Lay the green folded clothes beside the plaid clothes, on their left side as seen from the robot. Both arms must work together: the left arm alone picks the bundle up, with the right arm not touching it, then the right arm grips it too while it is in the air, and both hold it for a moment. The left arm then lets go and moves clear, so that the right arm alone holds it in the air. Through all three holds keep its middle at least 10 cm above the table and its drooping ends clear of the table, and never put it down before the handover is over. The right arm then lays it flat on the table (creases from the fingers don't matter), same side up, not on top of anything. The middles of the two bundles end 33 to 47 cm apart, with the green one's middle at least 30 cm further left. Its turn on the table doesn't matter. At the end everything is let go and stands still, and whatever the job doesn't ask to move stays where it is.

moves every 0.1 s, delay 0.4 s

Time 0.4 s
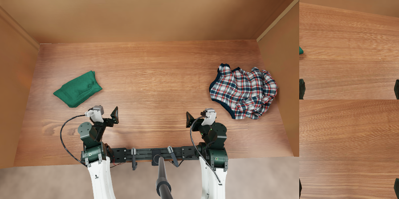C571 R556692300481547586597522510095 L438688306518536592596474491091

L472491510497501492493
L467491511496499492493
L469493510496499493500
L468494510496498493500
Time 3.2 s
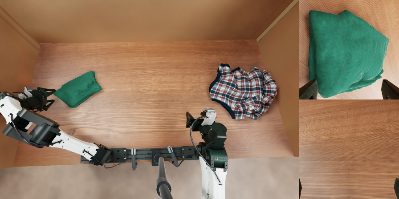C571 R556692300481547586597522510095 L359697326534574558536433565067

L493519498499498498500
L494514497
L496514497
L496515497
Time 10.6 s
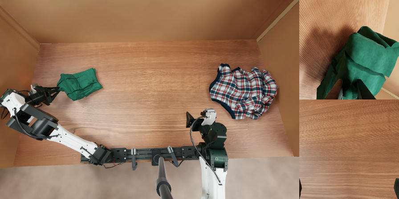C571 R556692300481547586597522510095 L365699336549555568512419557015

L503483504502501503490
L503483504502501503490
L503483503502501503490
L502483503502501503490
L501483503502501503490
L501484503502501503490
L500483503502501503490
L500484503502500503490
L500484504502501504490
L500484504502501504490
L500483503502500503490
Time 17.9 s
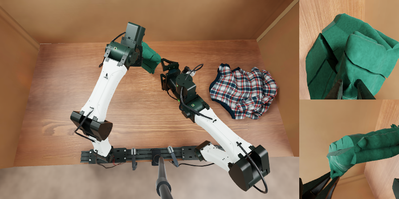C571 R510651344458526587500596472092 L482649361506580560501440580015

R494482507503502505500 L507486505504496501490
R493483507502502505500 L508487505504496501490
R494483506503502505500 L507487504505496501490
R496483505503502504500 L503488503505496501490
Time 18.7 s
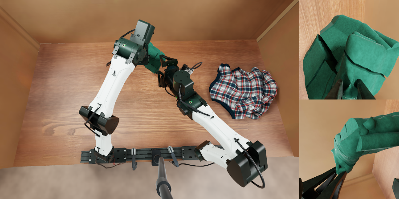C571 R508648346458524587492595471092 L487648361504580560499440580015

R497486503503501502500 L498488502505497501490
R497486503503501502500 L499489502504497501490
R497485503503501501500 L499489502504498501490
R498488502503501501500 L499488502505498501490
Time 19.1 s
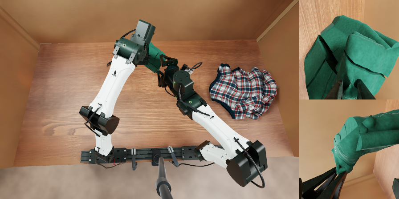C571 R508648346458524588492595470092 L487648362504580560499440580015

R499491502 L499488502505498501490
R499493502 L499488502505498501490
R499493502 L499489502504498501490
R499493502 L499489502504498501490
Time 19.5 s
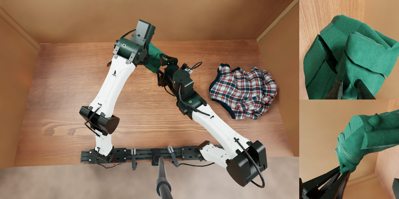C571 R507647346458522588491595471092 L487648361504580560498440580015

R499493502 L499488502505498501490
R499494501 L499488502505498501490
R499495501 L499488502505498501490
R499497500 L499489502504498501490
R499497500 L499489502505498501490
R499498500 L499488502505498501490
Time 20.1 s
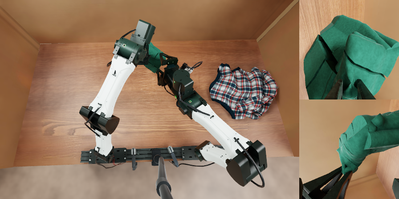C571 R507646347458521588490596472092 L487648361504580560498440580015

R499498500 L499489502504498501490
L499489502504498501490
L499488502505498501490
L499488502505498501490
L499489502504498501490
L499489502504498501490
L499488502505498501490
L499488502505498501490
L499489502504498501490
L499489502504498501490
R496505507 L499488502505498501490
R492511514 L499488502505498501490
R488516522 L499489502504498501490
R488518523 L499489502504498501490
R491511518 L499489502505498501490
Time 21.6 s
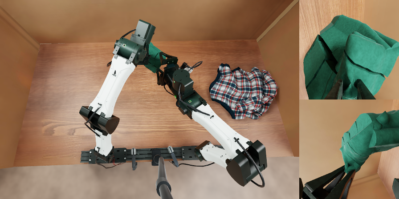C571 R507645347458520589489596474092 L487648362504580560498440580015

R494506516 L499488502505498501490
R495502515 L499489502504498501490
R496502515 L499489502504498501490
R497504512 L499488502505498501490
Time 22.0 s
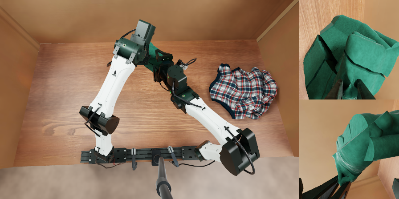C571 R502650355458521589490596473092 L487648362504580560498440580015

R498504508 L499488502505498501490
R498503507 L499489502504498501490
R498502508 L499489502504498501490
R498503509 L499489502504498501490
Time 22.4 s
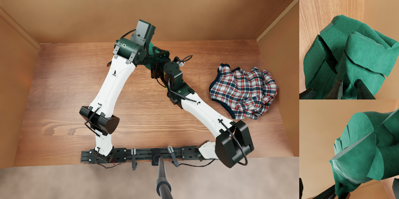C571 R499651359458520589490596473092 L487648362504580560498440580015

R498503509 L499489502504498501490
R499504508 L499488502505498501490
R501503505500499499460 L499488502505498501490
R502502503500499499460 L499489502504498501490
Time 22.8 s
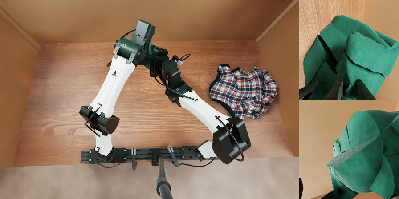C571 R498651361458520589490596473092 L487648362504580560498440580015

R503501502500499500460 L499489502504498501490
R503503501499499499460 L500489501504498501490
R503504501499499499460 L500487502505498500490
R503510500498498497472 L500485502505499501488
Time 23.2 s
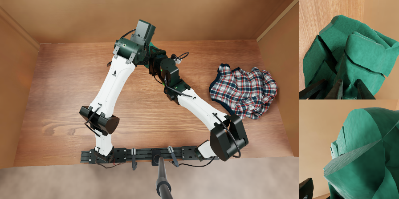C571 R497651363458520589490596474059 L487647362503580560499440580015

R503511499497499497487 L502486500504500500492
R503511499497499498492 L502485500505500500492
R503510500498499498492 L502485500505500500492
R503510499498498498492 L502485500505500500492
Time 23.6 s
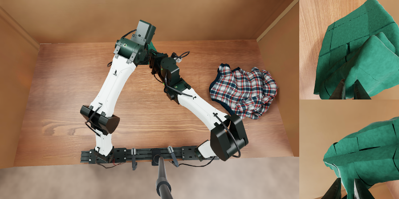C571 R497649363459518589488596475009 L486648362501580560497440580009

R503510499498498498492 L502485500505500500492
R503510500498499498492 L502485500505500500492
R503510500498499498492 L502485500505500499492
R503510500498499498492 L502485500505500500492
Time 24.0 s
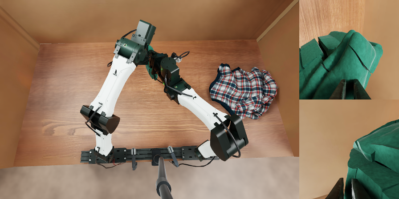C571 R497649363459518589488596475009 L486649362501580560498440580009

R503510500497499498492 L502486500505500500492
R503510500497499498492 L502486500505500499492
R503510500498499498492 L502486500504500499492
R503510499498499499492 L502486500504500499492
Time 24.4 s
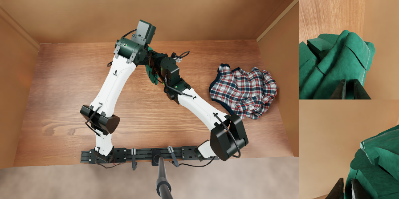C571 R497649363459518589489596475009 L486649362501580560498440580009

R503510499497499499492 L502485501505500499492
R503510499497498498492 L502485500505500499492
R503510499497498499492 L502486500504500499492
R503510499497499499492 L502486500504500499492
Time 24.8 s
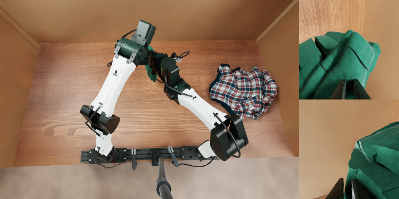C571 R497649363459518589489596475009 L486649362501580560498440580009

R503510500497499499492 L502486500505500499492
R503510500497499499492 L502485500505500499492
R503510500497499499492 L502486500504500499492
R503510500497499499492 L502486500504500499492
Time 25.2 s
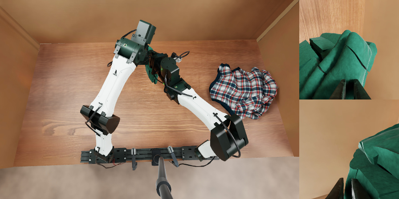C571 R497649363459518589489596475009 L486648362501580560498440580009

R503510500497499499492 L502486500505500499492
R503510500498499499492 L502486500505500499492
R503510500 L502486500504500499492
R503510499 L502486500504500499492
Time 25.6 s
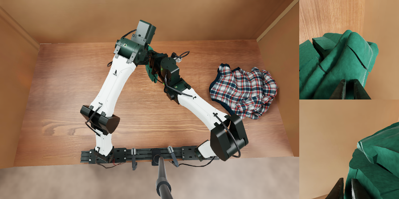C571 R497649363459518589489596475009 L486648362501580560498440580009

R503510499 L502486500505500499492
R503510499 L502486500505500499492
R503510499 L502486500504500499492
R503510499 L502486500504500499492
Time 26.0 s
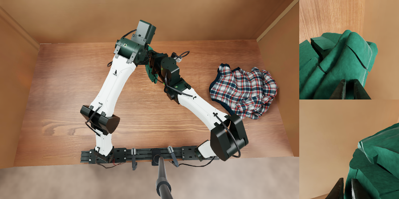C571 R497649363458518589489596475009 L486648362501580560498440580009

R503510499 L502486500505500499492
R503509499 L502485500505500499492
R502508499 L501485500504500499492
R502507499 L501484500505500499492
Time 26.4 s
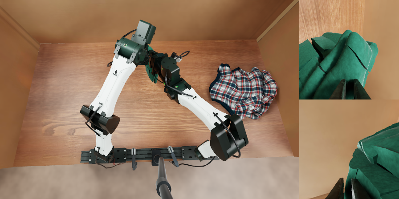C571 R497649363458518589489596475009 L486649362501580560498440580009

R502507499 L501484500505500499492
R502506499 L501483500505500499492
R502506500 L501483500505500499492
R502507500 L501483500505500499492
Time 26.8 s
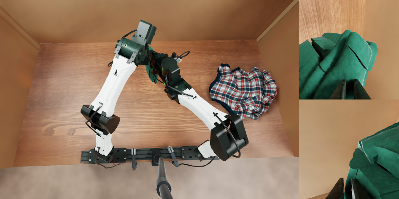C571 R497650363457518589489596475009 L486649362501580559498441580009

R502506500 L501483500505500499492
R502506499 L501483500505500499492
R501506500 L501483500505500499492
R501506500 L501484501505500499492
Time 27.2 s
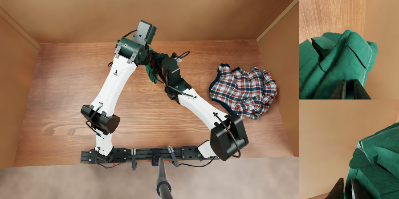C571 R497650363457518589489596475009 L486649362501581559498441581009

R501508500 L500485501505500499492
R501509500497501498492 L500488501504500499492
R500510500497501498492 L500488501504500499492
R500509500497501498492 L500488501504500499492
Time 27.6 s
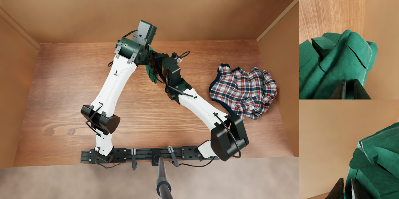C571 R498649363457517589488596476009 L487648362501580560499440580009

R500509500498500498492 L500488501503500498492
R500508500 L500489501503500498492
R500510500497500498492 L500489501503500498492
R499513500496501498492 L499491501503499499492
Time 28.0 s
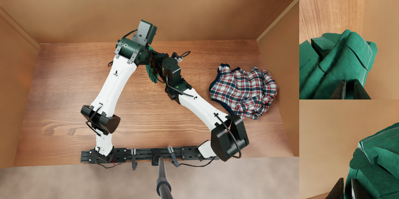C571 R498649363457517589488596476009 L487648362501580560499440580009

R500512501497501498492 L499491501503499499492
R500511501497501498492 L499491501503499498492
R499512500497500498492 L499491501503499498492
R499512500497500498492 L499492501503499498492
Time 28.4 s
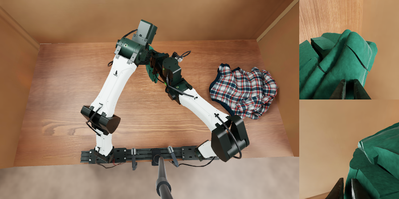C571 R498648363457517589488596476009 L487647362501579561499439579009

R499512500497500498492 L499492501503499498492
R499513501496501498492 L499492501503499498492
R500513501496501498492 L499492501503499498492
R500512501497501498492 L499492501503499498492
R499511500497500498492 L499492501503499498492
R499512500497500498492 L499492501503499498492
R499512500497500498492 L498492500
R498513500496500498492 L497493500
R498513500496500498492 L497494499
R497512500497500498492 L497494499
R497512500497500499492 L497494499
R497513499496500498492 L496494499
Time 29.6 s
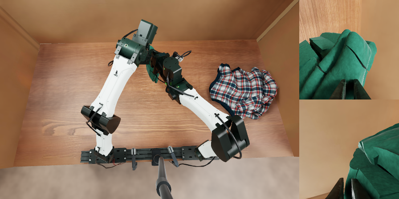C571 R498648363458516589488597477009 L488647362501579562500438579009

R497514499496500498492 L496494499
R497512499496500498493 L496494499
R497512499497500499492 L497494499
R496512499497500499492 L497494498
R497513499496500498521 L496494499
R497514499496500498521 L496494499
R496513499496500498515 L496494498
R494515499496499498500 L497494498
R494514499496499498500 L497496497
R494514499496499498500 L497496497
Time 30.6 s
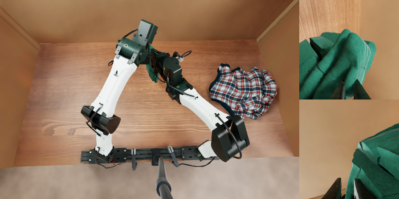C571 R499647364458516590488597478028 L488647362501578562500438578009

R499512487496499498515 L496496496
R504509478496499499515 L496496496
R504510478496499499508 L497496496
R505507480494500500523 L496497496
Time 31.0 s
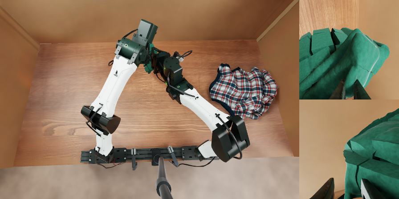C571 R499648364458516589488597477028 L488646363501578563500437578009

R505494481495501503523 L495501496
R507491479495501504511 L494504497497498501492
R503500485495500503500 L492503498498498502492
R502506488493500503520 L490502499498497502492
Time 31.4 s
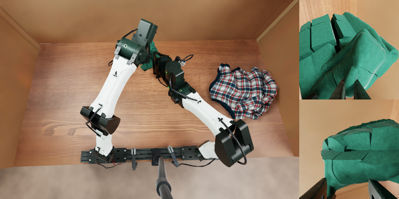C571 R502652359458522588490596472054 L489644363504576564498436577009

R501499490494501504520 L490505499497497503492
R501488489496500506509 L492509498496498503492
R501482490498500507500 L492514498495498503492
R500483490498500507511 L492514498495498503492
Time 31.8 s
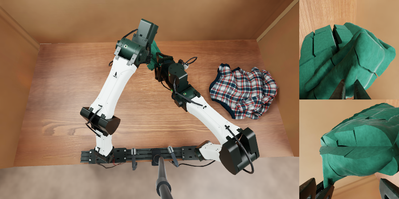C571 R504654353458529586490593464075 L489643362505576565498435576009

R501482490498501507511 L492514498495498503492
R502480491499501507506 L492514498495498503492
R501478495501501507500 L493514498495498503492
R500478497503501506500 L493514498495498503492
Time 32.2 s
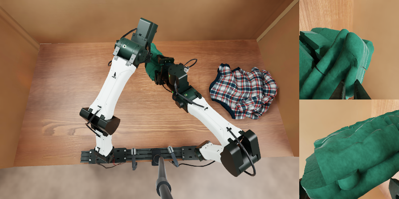C571 R505657350457535583488589456090 L489642362505575566498434575009

R499478498503501504500 L493514498495499503492
R500479498504501504500 L493514498495499503492
R499477499504500504500 L493514498495499502492
R499477499505500504500 L493514498495499502492
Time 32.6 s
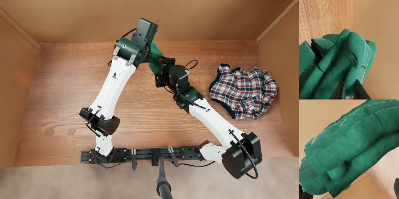C571 R506657349457538582485587453095 L489642362504575566498434575009

R499476499505500504500 L493514498495499503492
R499477499505501504500 L494515498495499503492
R500476499505501504500 L494515499495499503492
R500477499505501504500 L494515499495499503492
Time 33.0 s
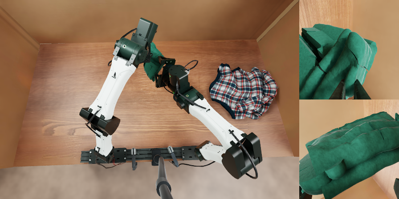C571 R506657348457538581486586452095 L489641362504575566498434575009

R500477499505501504500 L494515499495499503492
R500477499505501504500 L494515498495499503492
R500477499505501504500 L494515499495499503492
R500477499505501504500 L494515499495499503492
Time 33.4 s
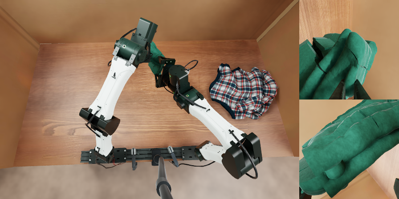C571 R506657348456538581485586452095 L489641362504575566498434575009

R499479500505501503500 L494515499495499502492
R499483501504501502500 L494515499495499502492
R498488502503500501500 L495515498495499502492
R498488502 L495514498495499502492
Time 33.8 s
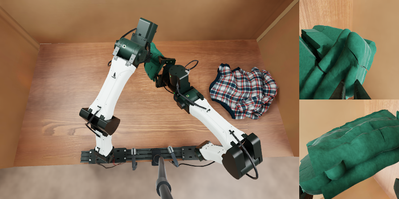C571 R506656348456537582484587452095 L489641362504575566498434575009

R498488502 L495513498495499502492
R498488502 L495513498495499502492
R498489502 L495513499496499502492
R499488502 L496512499496499502492
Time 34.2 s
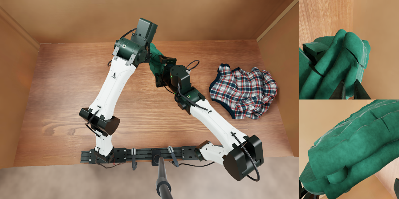C571 R506654348456536582483587453095 L489642362504575566498434575009

R499489502 L496512499496499502492
R498489502 L496512500496499502492
R499489502 L496512500496499502492
R499490501 L496512500496499502492
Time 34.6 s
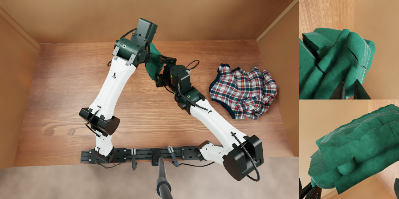C571 R506654348456536582483587453095 L488642362504576565498435576009

R499490501 L496512500496499502492
R499490501 L496512500496499502492
R498490501 L497511500497499501492
R499490501 L498510501
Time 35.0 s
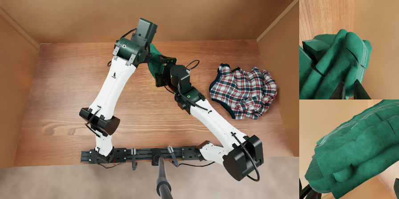C571 R506654348456536582483587453095 L488642362504576565498435576009

R499491501 L499509500
R499492501 L500506501
R499492501 L500506501
R499492501 L500506501
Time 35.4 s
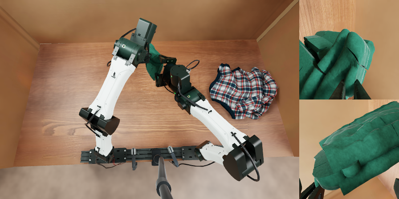C571 R506654348456535582483587454095 L487643362503577564498436577009

R499494501 L500506501
R499495501 L500506501
R499495501 L500506501
R499495501 L500506501
